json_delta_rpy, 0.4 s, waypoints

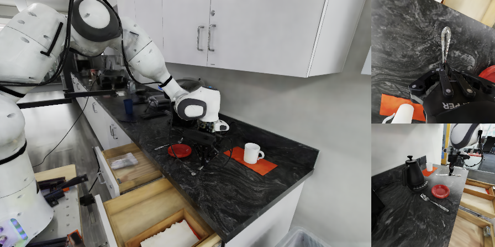R 632 -28 251, -2 -1 -100, -37 93 0, 11. Camera 176 -563 725, 51 78 -37, 84 -54 2

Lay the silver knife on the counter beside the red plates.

{"arm": {"position": {"x": -21.5, "y": 68.0, "z": 4.1}, "rotation": {"roll": 0.4, "pitch": -0.8, "yaw": -15.4}, "grip": 0.00}}
